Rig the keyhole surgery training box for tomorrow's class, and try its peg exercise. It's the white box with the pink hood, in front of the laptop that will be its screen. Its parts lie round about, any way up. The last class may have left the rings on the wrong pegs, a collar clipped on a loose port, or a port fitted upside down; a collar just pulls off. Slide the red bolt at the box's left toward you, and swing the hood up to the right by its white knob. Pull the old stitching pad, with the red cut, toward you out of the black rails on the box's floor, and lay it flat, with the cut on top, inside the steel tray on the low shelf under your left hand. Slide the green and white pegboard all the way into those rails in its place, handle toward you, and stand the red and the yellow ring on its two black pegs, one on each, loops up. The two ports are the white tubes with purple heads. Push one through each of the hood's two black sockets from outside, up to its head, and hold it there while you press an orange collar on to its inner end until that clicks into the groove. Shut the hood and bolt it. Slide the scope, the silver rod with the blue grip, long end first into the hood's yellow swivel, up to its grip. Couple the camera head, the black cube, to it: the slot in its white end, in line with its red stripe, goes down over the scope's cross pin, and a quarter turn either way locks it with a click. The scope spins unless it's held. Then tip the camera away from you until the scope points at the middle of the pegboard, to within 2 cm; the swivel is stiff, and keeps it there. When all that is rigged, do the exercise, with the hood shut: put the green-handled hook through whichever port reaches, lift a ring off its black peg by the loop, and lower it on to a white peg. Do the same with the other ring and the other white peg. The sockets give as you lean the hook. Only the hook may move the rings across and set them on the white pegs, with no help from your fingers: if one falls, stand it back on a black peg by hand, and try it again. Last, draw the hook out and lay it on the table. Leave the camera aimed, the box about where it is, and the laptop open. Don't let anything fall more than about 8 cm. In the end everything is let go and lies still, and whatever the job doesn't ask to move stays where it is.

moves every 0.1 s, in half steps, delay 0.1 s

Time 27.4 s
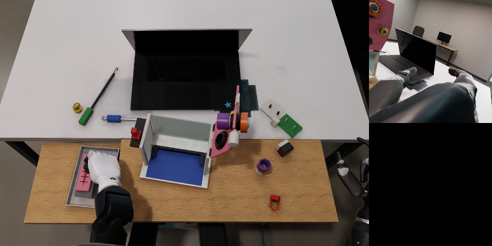C562 R598661322444492583580467551049e584696220 L442711324449586504507499600022e452706242

L506522501500500496490
L506528499
L504524500
L504522500500500496490
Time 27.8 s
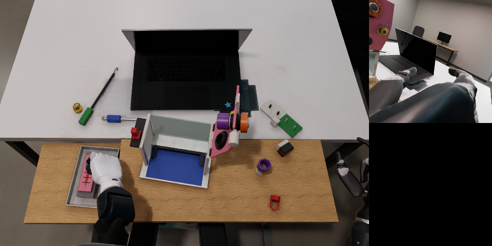C562 R598661322444492583580467551049e584696220 L442714324450586504507499600022e452706241

L504514500
L504512500
L504512502500498496490
L504514502
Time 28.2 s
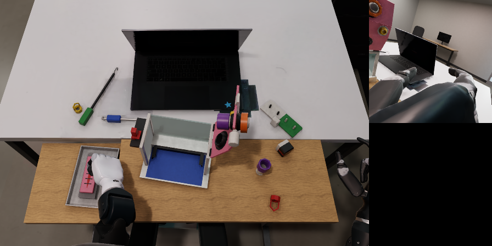C562 R598661322444492583580467551049e584696220 L443717324451587504507499600022e452707240

L504516502
L502510500
L502504498
hold
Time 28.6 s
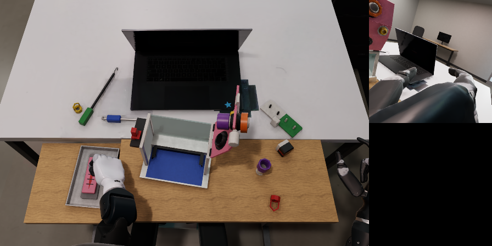C562 R598661322444492583580467551049e584696220 L443719324451587504506499600022e453707240

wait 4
L500502500500500498522
L500502500500500498522
L500502500500500498517
hold
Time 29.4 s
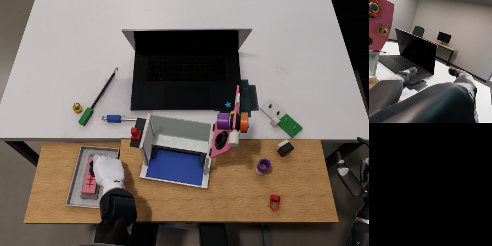C562 R598661322444492583580467551049e584696220 L443719324452588504506499600032e453707239

hold
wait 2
R490512525492498485500 L506474499
R481526548487496471500 L512448499
R476528559484492465500 L503438526506504501500
